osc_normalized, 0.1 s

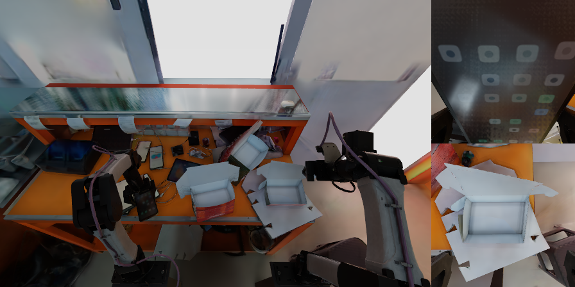R 274 -354 311, 50 0 -87, 0 -100 0, 90. L 265 352 88, -26 -13 -96, 47 -88 -1, 83. Camera -74 18 846, 67 1 -74, 1 -100 0

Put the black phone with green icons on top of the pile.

[0.000, 0.000, 0.000, 0.000, 0.000, 0.000, -1.00, 0.043, 0.058, 0.007, 0.001, -0.001, -0.113, -0.54]
